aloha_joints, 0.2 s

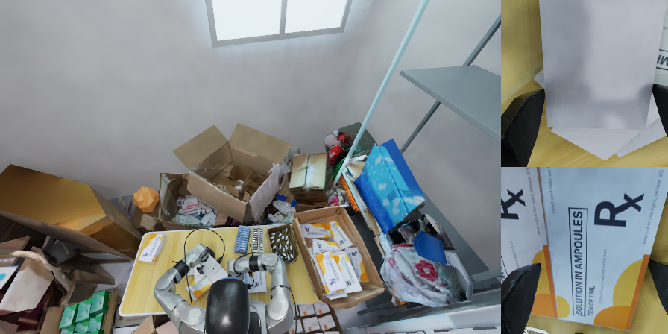R joints -74 -16 92 10 -24 -6 77, 207 -9 21, -1 -17 -98, 0 98 -17, 81. L joints -61 60 -71 6 12 -3 -74, 268 168 43, -6 -1 -100, -77 64 5, 76. Camera -49 -63 1125, 67 -3 -74, -7 -100 -3
[-1.072, 1.050, -1.247, 0.098, 0.214, -0.047, -1.296, 0.92, -1.294, -0.271, 1.600, 0.174, -0.410, -0.111, 1.340, 0.98]

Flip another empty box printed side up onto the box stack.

[-1.082, 1.061, -1.264, 0.084, 0.190, -0.035, -1.307, 0.81, -1.313, -0.293, 1.587, 0.120, -0.380, -0.103, 1.371, 1.00]
